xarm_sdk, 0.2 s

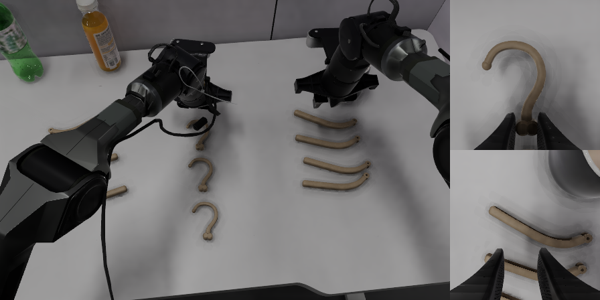R 447 -244 94, 20 3 -98, 1 -100 -3, 26. L 503 1 41, 40 -10 -91, -21 -98 1, 17. Camera 6 -18 714, 49 -4 -87, -7 -100 0
right.set_servo_cartesian([447.3, -243.9, 93.5, -178.2, -11.4, 0.0])
right.set_gripper_position(222)
left.set_servo_cartesian([503.4, 1.0, 41.0, 179.4, -24.2, -12.2])
left.set_gripper_position(148)

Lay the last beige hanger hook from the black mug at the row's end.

right.set_servo_cartesian([444.0, -248.6, 80.5, -193.7, -7.5, 32.2])
left.set_servo_cartesian([504.0, 10.6, 15.3, 177.8, -21.2, -7.9])
left.set_gripper_position(0)
